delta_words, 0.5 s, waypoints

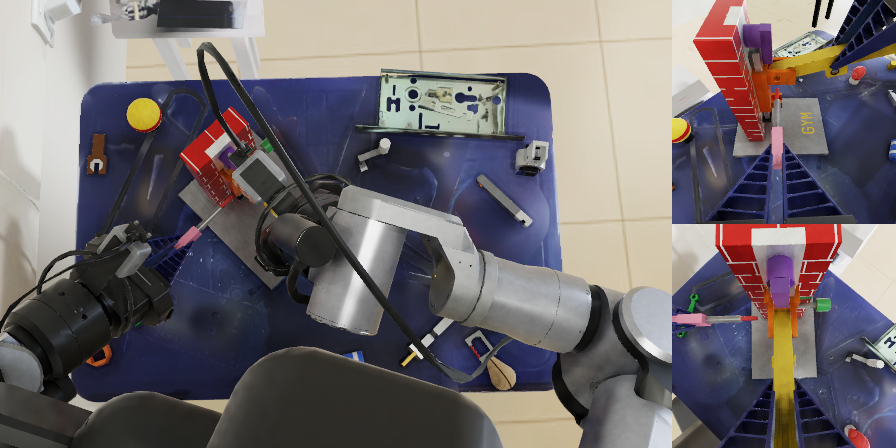R -58 980 191, -34 88 34, 70 0 71, 18. L -185 1001 164, 59 53 60, 72 -1 -70, 10. Camera 1166, 0 98 18, 100 0 0

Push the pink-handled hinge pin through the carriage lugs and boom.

R right 0 close 18 L right 4 up 4 away 7 tipaway 0 close 10
